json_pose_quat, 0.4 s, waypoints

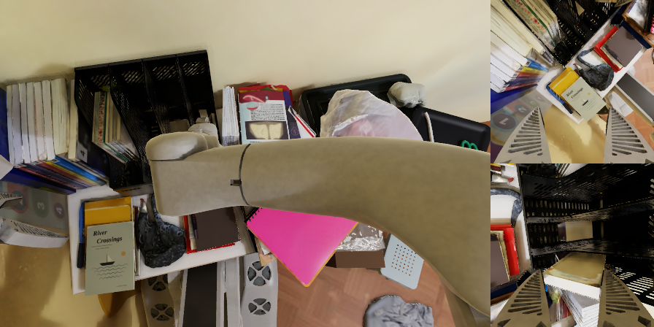R 561 -38 179, 44 1 -90, 89 7 44, 107. L 365 264 303, 2 -7 -100, -62 -79 4, 119. Camera 298 -104 832, 30 -5 -95, -4 -100 3
{"right": {"position": [0.561, -0.038, 0.179], "rotation": [0.162, 0.664, 0.712, 0.160], "gripper": 0.107}, "left": {"position": [0.365, 0.264, 0.303], "rotation": [0.028, 0.945, -0.325, 0.020], "gripper": 0.119}}

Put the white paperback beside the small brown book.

{"right": {"position": [0.584, -0.036, 0.144], "rotation": [0.142, 0.673, 0.706, 0.168], "gripper": 0.067}}
